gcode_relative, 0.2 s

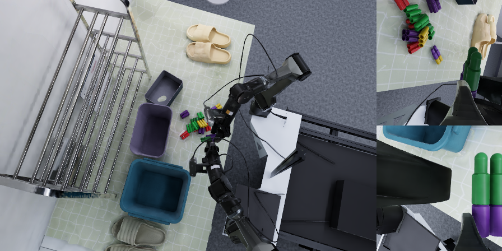R 190 -44 238, 20 61 -76, 39 -76 -51, 41. L 207 16 267, 30 -71 -64, 18 -62 77, 36. Camera 239 219 1309, 6 -25 -97, -97 -26 0

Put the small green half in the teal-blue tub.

T1 G91 G1 X0.0 Y0.0 Z0.0 A0.0 B0.0 C0.0 S0.0
T2 G91 G1 X2.6 Y-7.9 Z-8.4 A0.3 B-0.6 C-0.8 S35.3
